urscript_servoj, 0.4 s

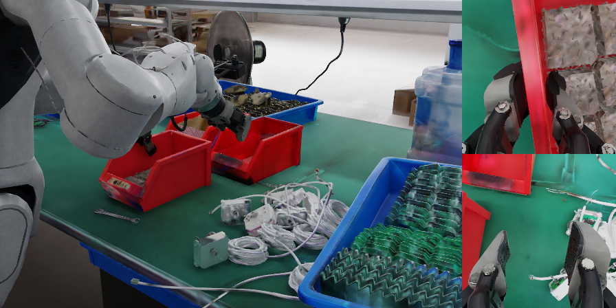R joints -122 -30 110 -136 -35 23 41, 382 -319 191, 76 11 -64, 14 -99 0, 56. L joints 77 -99 -44 -99 106 37 -83, 362 -40 84, 49 -5 -87, -11 -99 0, 15. Camera -477 -1029 525, 72 61 -33, 64 -77 0
servoj([-2.1353, -0.5300, 1.9132, -2.3687, -0.6073, 0.3974, 0.7131]) # right
rq_move(136) # right
servoj([1.3358, -1.7335, -0.7620, -1.7293, 1.8476, 0.6441, -1.4540]) # left
rq_move(224) # left

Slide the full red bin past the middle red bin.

servoj([1.3868, -1.6693, -0.8382, -1.8392, 1.8251, 0.5776, -1.4406]) # left
rq_move(255) # left
